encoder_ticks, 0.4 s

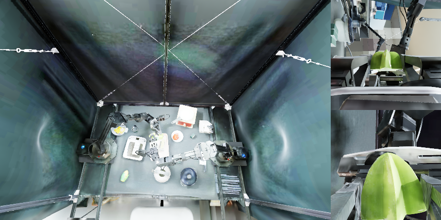R joints 11 36 -15 -71 77 21, 84 81 159, 88 28 -38, 38 7 92, 42. L joints 40 37 13 -99 99 46, 96 17 163, -75 -62 21, 20 10 98, 43. Camera -218 7 1238, 44 -1 -90, 2 -100 2
2178,2454,1875,1243,2927,2289,42,2505,2469,2192,924,3171,2574,43

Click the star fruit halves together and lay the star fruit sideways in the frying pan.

2180,2448,1886,1239,2929,2301,32,2508,2462,2202,922,3174,2582,33
